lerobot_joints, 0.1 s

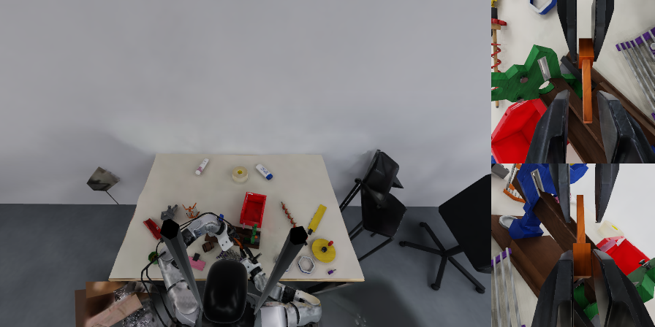R joints -26 -55 59 -36 10 9 -36, 258 -23 114, 84 55 -1, 47 -71 52, 12. L joints -90 54 -71 14 -18 -29 -63, 285 9 139, -6 -62 -78, -46 71 -53, 22. Camera -49 -47 1061, 65 3 -76, 6 -100 1
{"right_j1.pos": -25.8, "right_j2.pos": -54.8, "right_j3.pos": 59.1, "right_j4.pos": -36.0, "right_j5.pos": 10.1, "right_j6.pos": 9.4, "right_j7.pos": -36.2, "right_grip.pos": 14, "left_j1.pos": -89.5, "left_j2.pos": 54.2, "left_j3.pos": -70.7, "left_j4.pos": 14.3, "left_j5.pos": -18.1, "left_j6.pos": -28.8, "left_j7.pos": -63.0, "left_grip.pos": 26}

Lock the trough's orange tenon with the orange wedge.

{"right_j1.pos": -25.8, "right_j2.pos": -54.8, "right_j3.pos": 59.1, "right_j4.pos": -36.0, "right_j5.pos": 10.1, "right_j6.pos": 9.4, "right_j7.pos": -36.2, "right_grip.pos": 0, "left_j1.pos": -88.7, "left_j2.pos": 53.3, "left_j3.pos": -71.2, "left_j4.pos": 14.2, "left_j5.pos": -17.2, "left_j6.pos": -28.0, "left_j7.pos": -61.9, "left_grip.pos": 27}
